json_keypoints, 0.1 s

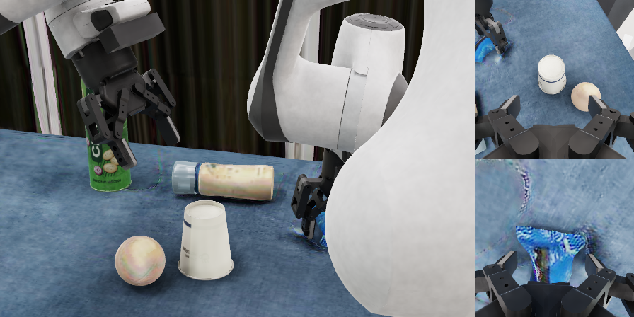R 560 -92 9, 19 10 -98, -45 89 0, 85. L 454 151 153, -18 -50 -85, -94 33 0, 85. Camera -420 -162 550, 89 20 -41, 22 -98 0
{"right": {"points": [537.4, -103.2, 126.0, 584.1, -138.6, 8.9, 536.8, -44.9, 8.8]}, "left": {"points": [475.5, 211.1, 254.3, 404.6, 168.3, 152.9, 503.6, 133.4, 152.6]}}

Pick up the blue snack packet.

{"right": {"points": [537.3, -103.2, 126.4, 582.7, -135.7, 9.3, 538.1, -47.4, 9.2]}, "left": {"points": [475.4, 211.2, 254.4, 404.6, 168.4, 153.0, 503.3, 133.6, 152.7]}}
